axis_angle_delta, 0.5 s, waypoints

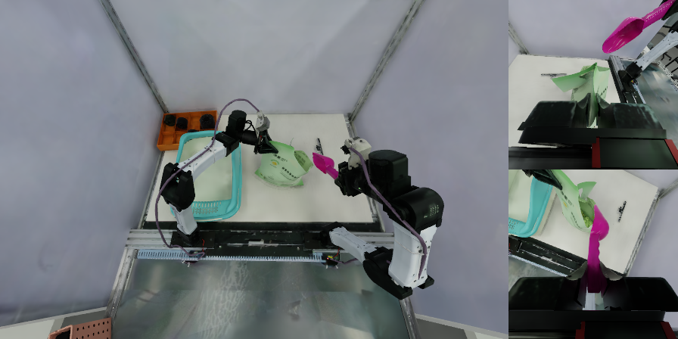R 126 -264 388, 71 25 -65, 38 -92 6, 21. L 322 -70 278, -14 -98 -15, -98 12 15, 11. Camera -162 -7 970, 49 3 -87, 2 -100 -3

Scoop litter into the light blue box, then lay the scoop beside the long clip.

right position: 0.0 0.2 -0.2; rotation: 0.19 0.15 0.97 0.8; gripper: 0.0
left position: 0.2 -0.1 -0.1; rotation: 0.00 -1.00 0.00 1.5; gripper: 0.0
